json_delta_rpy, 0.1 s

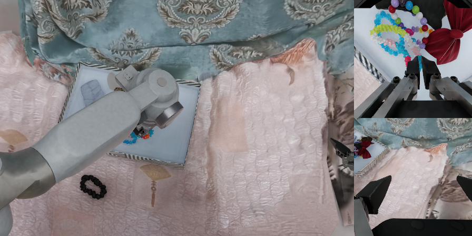R 413 -326 260, 77 22 -59, 28 -96 1, 98. L 559 75 45, 20 7 -98, 55 -83 5, 9. Camera 120 58 1055, 41 -5 -91, -13 -99 0

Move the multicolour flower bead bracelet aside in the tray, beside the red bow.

{"left": {"grip": 0.00}}
